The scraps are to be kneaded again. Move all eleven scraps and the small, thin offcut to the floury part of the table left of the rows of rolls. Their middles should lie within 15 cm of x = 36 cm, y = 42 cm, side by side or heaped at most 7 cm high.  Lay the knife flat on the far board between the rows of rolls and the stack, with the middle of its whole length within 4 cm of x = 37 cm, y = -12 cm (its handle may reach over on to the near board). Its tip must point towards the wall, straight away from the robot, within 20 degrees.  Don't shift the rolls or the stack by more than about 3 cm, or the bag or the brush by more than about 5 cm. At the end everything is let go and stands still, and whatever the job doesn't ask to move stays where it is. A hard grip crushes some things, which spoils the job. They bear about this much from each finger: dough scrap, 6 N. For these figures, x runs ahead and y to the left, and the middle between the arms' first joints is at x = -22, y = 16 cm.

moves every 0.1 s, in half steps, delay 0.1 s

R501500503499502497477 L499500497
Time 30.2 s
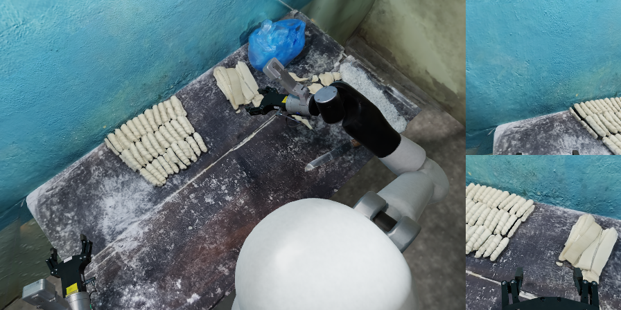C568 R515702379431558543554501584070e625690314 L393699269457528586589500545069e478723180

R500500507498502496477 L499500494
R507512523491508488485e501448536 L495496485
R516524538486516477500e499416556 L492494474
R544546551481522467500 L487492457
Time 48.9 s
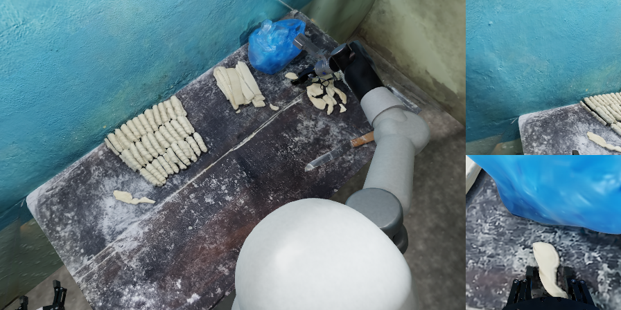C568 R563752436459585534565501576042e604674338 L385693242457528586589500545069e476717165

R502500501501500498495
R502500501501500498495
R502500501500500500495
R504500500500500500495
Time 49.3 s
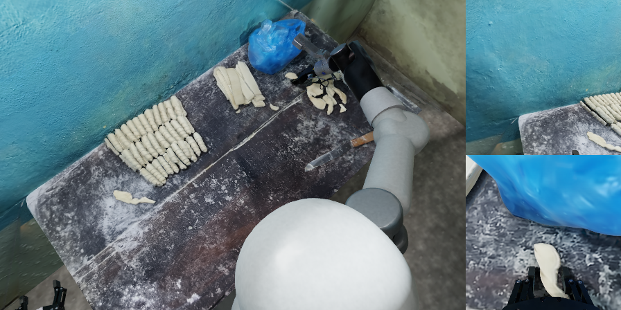C568 R563752436459585534565500576036e604675338 L385693242457528586589500545069e476717165

R502500501500500500495
R500500500500500500495
R500500500500500500495
R500500500500500500495
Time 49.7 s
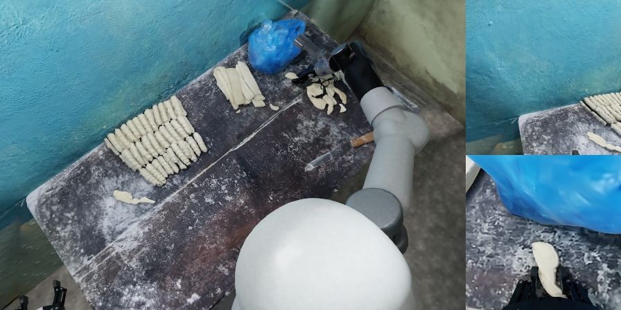C568 R563752436459585534565500576030e604675338 L385693242457528586589500545069e476717165

hold
hold
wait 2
R500494500
R500488500
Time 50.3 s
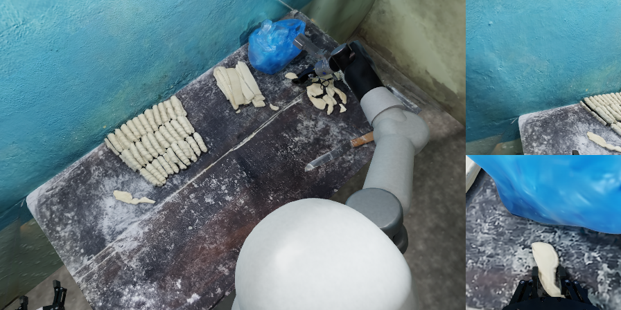C568 R563752436459585534565500576027e604674338 L385693242457528586589500545069e476717165

R502472501
R503462502
R502456504
R501456503
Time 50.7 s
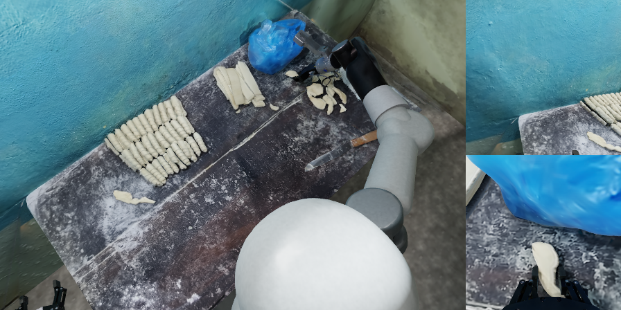C568 R563747436460585534565500576027e606672338 L385693242457528586589500545069e476717165

R501464503
R501474503
R501486503
R501494503
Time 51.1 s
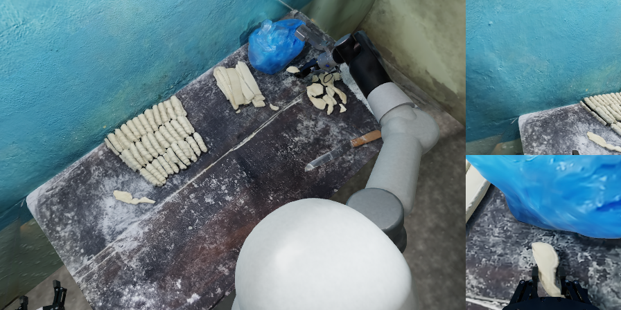C568 R563742436459585534565500576027e607670338 L385693242457528586589500545069e476717165

R502496501
hold
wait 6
R498490499
R497480498
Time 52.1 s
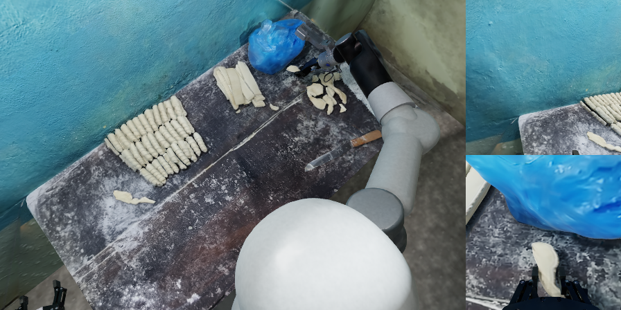C568 R563741436459585534565500576027e608670337 L385693242457528586589500545069e476717165

R478460482
R462444467
R437460442
R420482424
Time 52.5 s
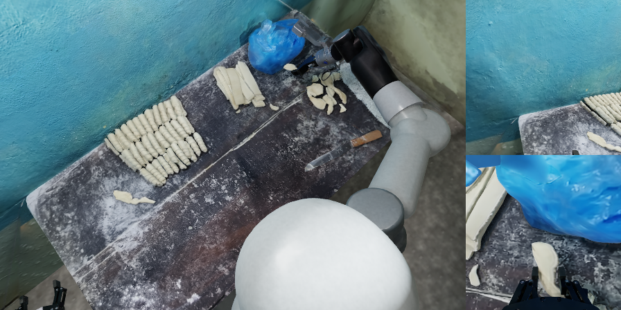C568 R557732431459584535565501576027e613667335 L385693242457528586589500545069e476717165

R408500405
R403504402
R399506400
R398504399
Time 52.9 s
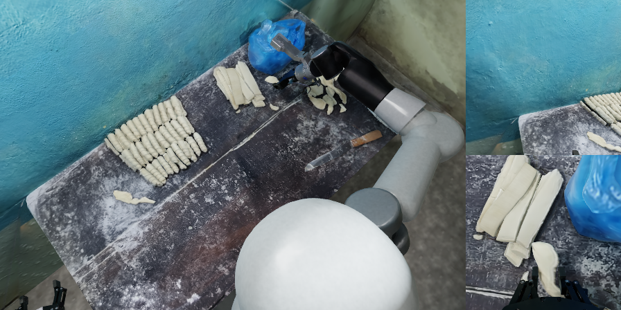C568 R538731413459584535566500575027e617666332 L385693242457528586589500545069e476717165

R395504400
R391506399
R391504399499494502500
R389502398499492502500
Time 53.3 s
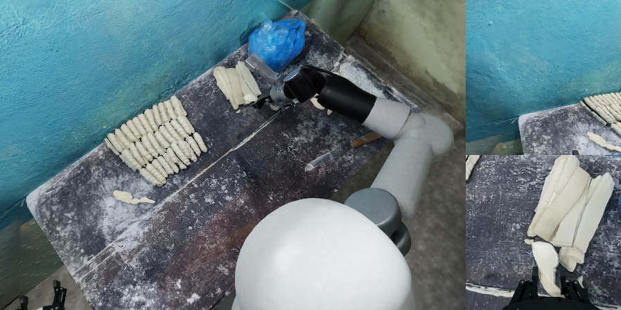C568 R517731394460585535566500575027e613671334 L385693242457528586589500545069e476717165

R389500398501488503500e444554515
R385500396503484507500e438554513
R387502395502480508500
R389504394502478508500
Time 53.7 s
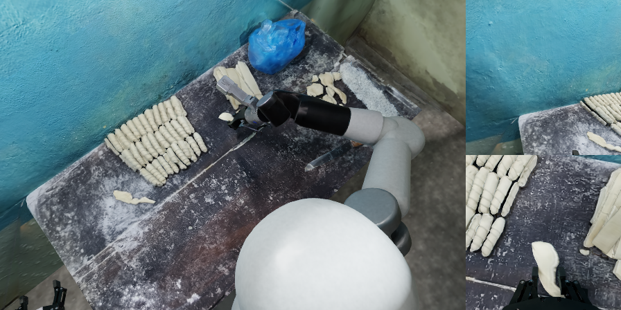C568 R496731374455583533559500580027e602680337 L385693242457528586589500545069e476717165

R389500398505476508500
R390500397503476507500
R390498397502476508500
R390498397502476508500
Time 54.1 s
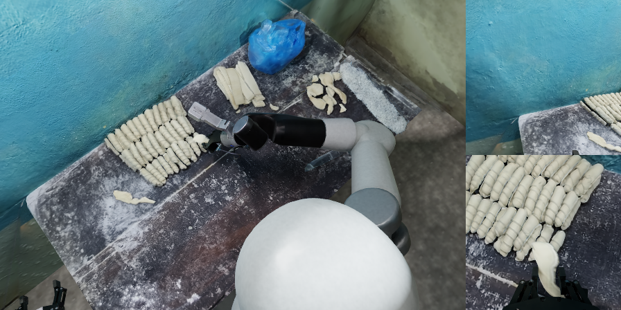C568 R474731354446580528546500589027e587688338 L385693242457528586589500545069e476717165

R392500398502478508500
R390500397502478508500
R391500395502478508500
R391498395501478510500
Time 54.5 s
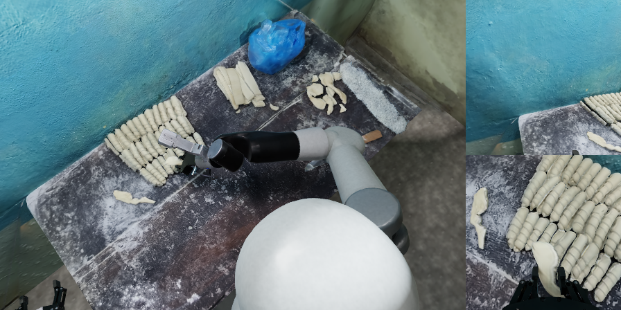C568 R452731334438576521531500595027e569694336 L385693242457528586589500545069e476717165

R393498396501476510500e408500478
R394500397502476508500e407492475
R393498399502478508500
R393496396500478507500
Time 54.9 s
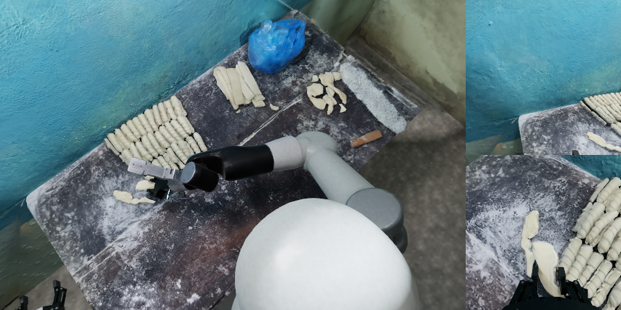C568 R430731314431571511516500599027e551694331 L385693242457528586589500545069e476717165

R394496397500478507500
R394496397501478510500
R404508405502480508500
R414518414501482506500
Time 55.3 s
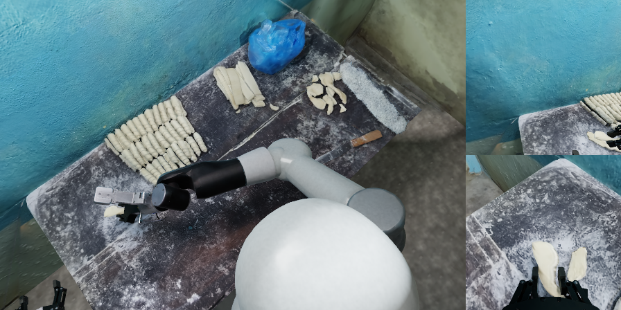C568 R409731294426567500500501600027e533691322 L385693242457528586589500545069e476717165

R439546439500486504500
R461568460501492503500
R485582482
R497578486
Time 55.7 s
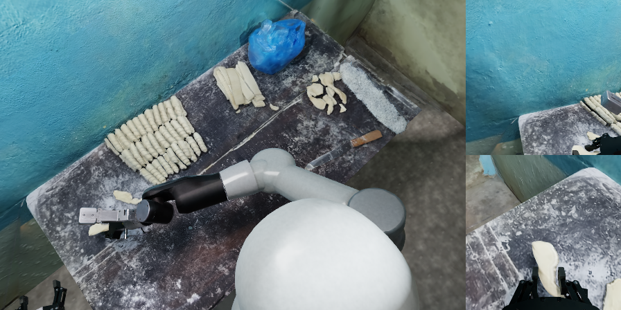C568 R397741284424564494492500600027e523690312 L385693242457528586589500545069e476717165

R501554494
R501530494
R498510492500498500508
R500506493500498500508
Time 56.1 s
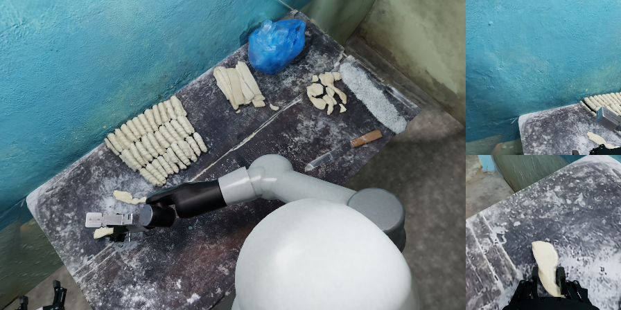C568 R397750283424565493492501600028e522692309 L385693242457528586589500545069e476717165

R500502496502500501506
R499502497
R500502496
R500502496
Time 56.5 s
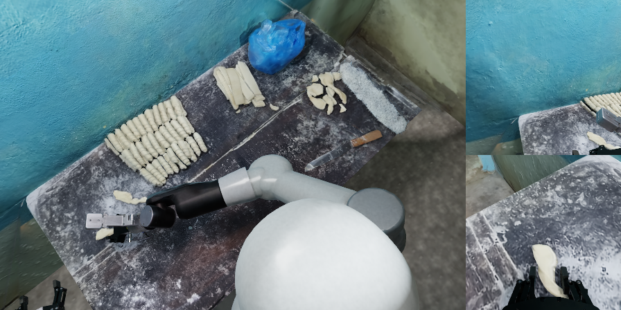C568 R397751283424564494492500600034e522692309 L385693242457528586589500545069e476717165

hold
hold
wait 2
R500490500
R500480500
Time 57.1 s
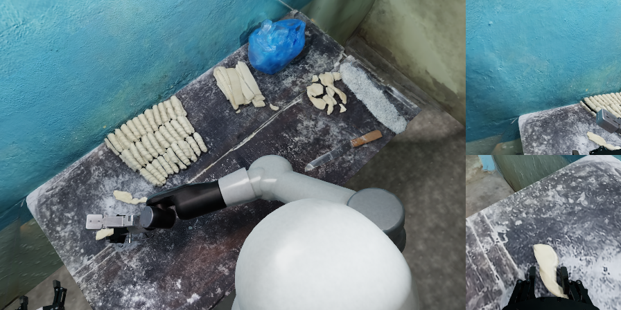C568 R397751282424564494492500600034e522692309 L385693242457528586589500545069e476717165

R503450507
R506426513
R525420532
R547428546
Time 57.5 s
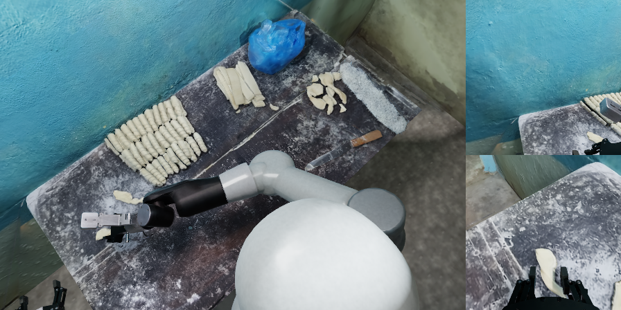C568 R399740282424565493491500600034e525690313 L385693242457528586589500545069e476717165

R575458572
R594480584
R609500593
R615502592
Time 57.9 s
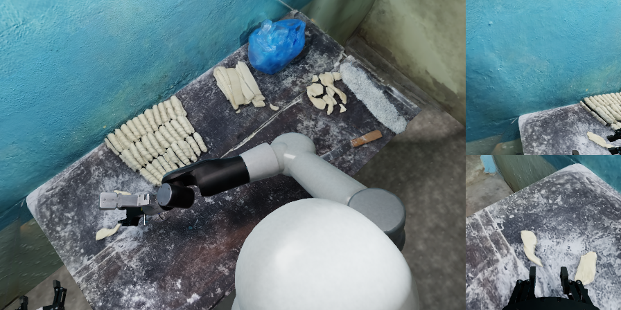C568 R415732295423564493491500600034e540690327 L385693242457528586589500545069e476717165

R617504589
R616502590e630496541
R617502589e633492528
R621504586
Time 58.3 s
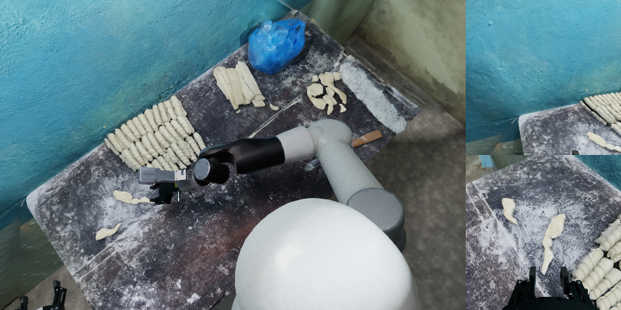C568 R438732312424564493491500600034e565689338 L385693242457528586589500545069e476717165

R621502586499504497500
R621502586499508497500
R622502585500518496500
R624502581503526492500
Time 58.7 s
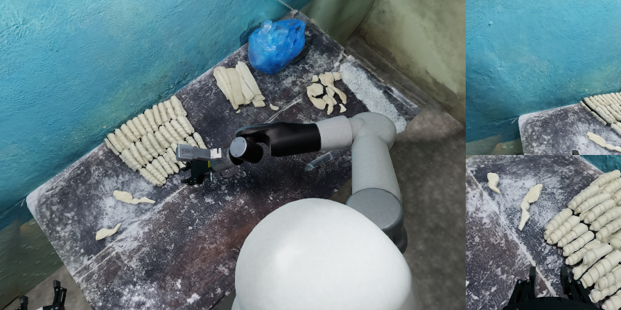C568 R462733328424565495494501600034e590682340 L385693242457528586589500545069e476717165

R623500579501536491500e606466469
R624502577500542488500e598462464
R627508569497542486500
R627504569498544487500
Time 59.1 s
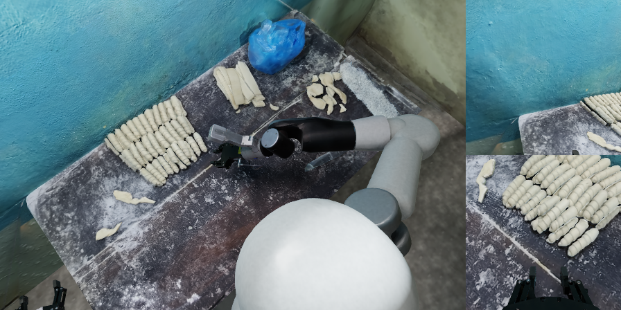C568 R486733343430570514521501598034e611673334 L385693242457528586589500545069e476717165

R627500572498544487500
R628500567496542488500
R628500570496544488500
R629500568496544488500
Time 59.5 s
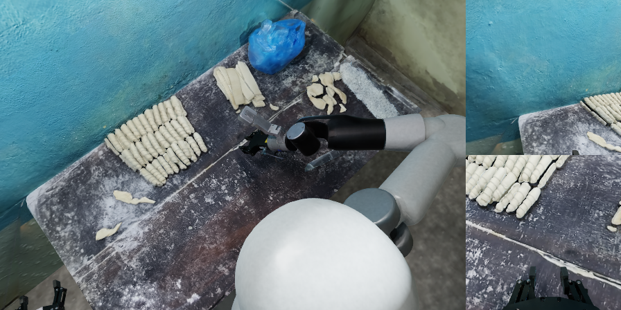C568 R512733357443576532551501586034e624659327 L385693242457528586589500545069e476717165

R632498565495544490500
R633500563495544490500
R634500562495544490500
R634498562492546490500e511432462
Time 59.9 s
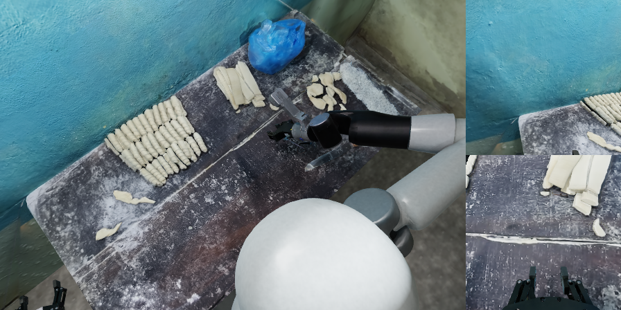C568 R537733369461581543575501566034e632646318 L385693242457528586589500545069e476717165

R635496560491546492500e508436465
R637500559491544492500
R637500556491544495500
R635496555491544495500
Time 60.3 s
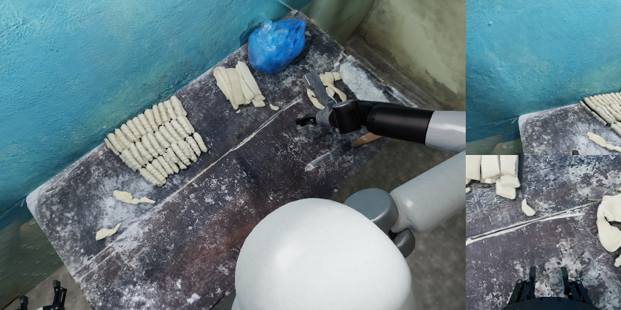C568 R565734381480586547593501538034e634635311 L385693242457528586589500545069e476717165

R634496553491544495500
R633496552490544496500
R621504544492540497500
R608510539494534499500
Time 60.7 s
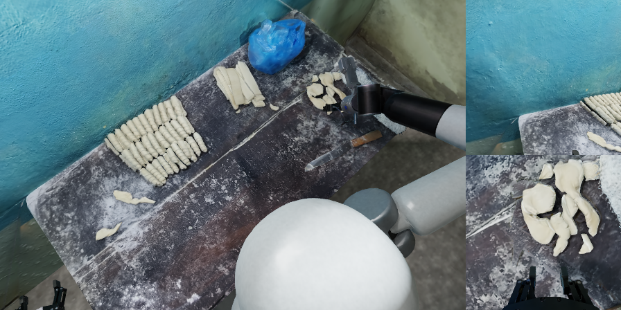C568 R591734391496590544600501507034e634633309 L385693242457528586589500545069e476717165

R572528524494522499500e507528507
R543544515496514500500e506538513
R509536508498506503500
R502522504
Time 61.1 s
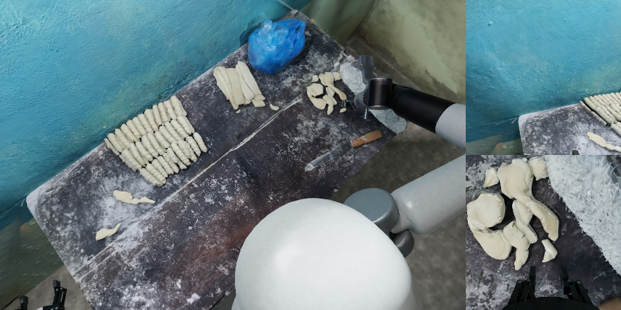C568 R605740396504591540600500492034e635636310 L385693242457528586589500545069e476717165

R497508501
hold
hold
hold
